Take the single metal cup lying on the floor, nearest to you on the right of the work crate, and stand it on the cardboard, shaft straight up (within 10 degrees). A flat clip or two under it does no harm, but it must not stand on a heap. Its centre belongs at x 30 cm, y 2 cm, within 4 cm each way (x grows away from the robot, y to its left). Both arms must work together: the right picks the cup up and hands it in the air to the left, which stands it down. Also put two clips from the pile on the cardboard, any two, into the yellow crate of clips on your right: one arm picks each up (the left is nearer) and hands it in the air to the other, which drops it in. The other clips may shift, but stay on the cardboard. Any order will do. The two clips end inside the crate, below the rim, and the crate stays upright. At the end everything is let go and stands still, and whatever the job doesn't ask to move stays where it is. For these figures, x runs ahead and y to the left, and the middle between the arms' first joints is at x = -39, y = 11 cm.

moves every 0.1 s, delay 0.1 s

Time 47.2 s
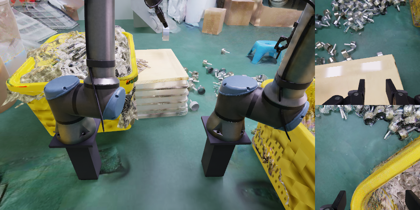C537 R655594461497600505583505445087 L515571535550587501503500400035

R464572589505481504500
R452578586505479504500
R441583579505479505500
R432585570504479505500
R425586558504479505500
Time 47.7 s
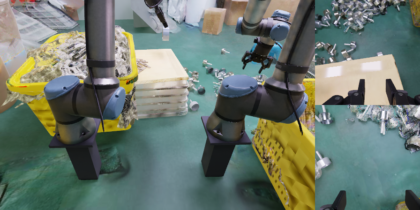C537 R635628501488599511596514474087 L515571535550587501503500400035

R420584545504479505500
R419581531504479505500
R421576519503481505500
R425569509503482505500
R432561500502484505500
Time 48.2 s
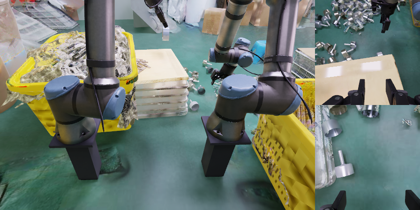C537 R596668519476596511597523510087 L515571535550587501503500400035

R442551494502486504500
R454541491501489503500
R466530491501492502500
R480519493501495502500
R491508496
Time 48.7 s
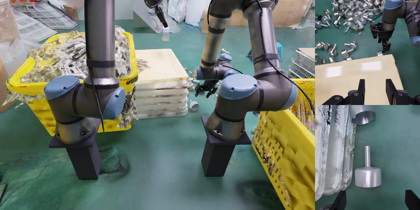C537 R577685517469595509593527526087 L515571535550587501503500400035

R498502498
hold
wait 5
R496511502
R489536506
R482558508
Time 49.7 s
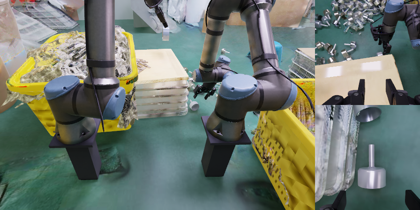C537 R575688517469595510592528527087 L515571535550587501503500400035

R484555506
R491530502
R498509501
hold
hold
